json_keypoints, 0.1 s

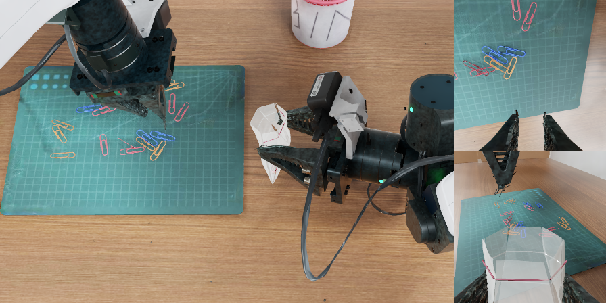R 368 -16 70, 32 93 -19, 94 -33 -2, 48. L 384 125 106, -2 -21 -98, -3 -98 21, 19. Camera -22 7 715, 50 5 -87, 4 -100 -3
{"right": {"points": [329.9, -127.1, 92.4, 336.0, -4.4, 70.8, 400.3, -26.8, 69.1]}, "left": {"points": [386.0, 150.4, 223.2, 383.4, 105.9, 110.1, 384.5, 144.3, 101.8]}}

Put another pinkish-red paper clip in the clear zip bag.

{"right": {"points": [329.8, -127.1, 92.2, 338.3, -5.2, 70.5, 397.6, -25.9, 69.0]}, "left": {"points": [379.1, 184.1, 220.0, 382.2, 146.1, 104.4, 380.8, 185.4, 98.3]}}
